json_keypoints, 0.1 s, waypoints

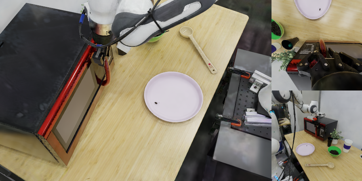R 654 189 233, 10 0 -99, -4 100 -1, 44. Camera 339 714 972, 19 -50 -84, -94 -35 0
{"arm": {"points": [641.5, 189.4, 352.3, 654.9, 157.3, 233.2, 652.3, 220.9, 232.7]}}

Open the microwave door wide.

{"arm": {"points": [642.0, 189.6, 351.7, 655.5, 159.6, 232.4, 652.9, 219.3, 232.1]}}
